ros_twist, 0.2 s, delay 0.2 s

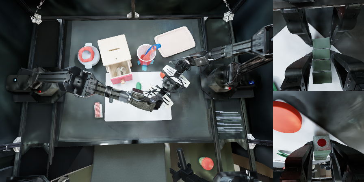R -30 -180 28, -32 28 -91, -67 -74 1, 37. L -52 -158 31, 45 -42 -79, -67 -74 1, 37. Camera -240 -2 888, 22 -1 -98, -2 -100 1

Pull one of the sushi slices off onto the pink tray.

right_twist: {linear: {x: 0.073, y: -0.067, z: 0.014}, angular: {x: 0.00, y: 0.00, z: 0.00}}
right_gripper: {position: 0.020}
left_twist: {linear: {x: 0.002, y: 0.000, z: 0.000}, angular: {x: 0.02, y: 0.00, z: 0.01}}
left_gripper: {position: 0.020}
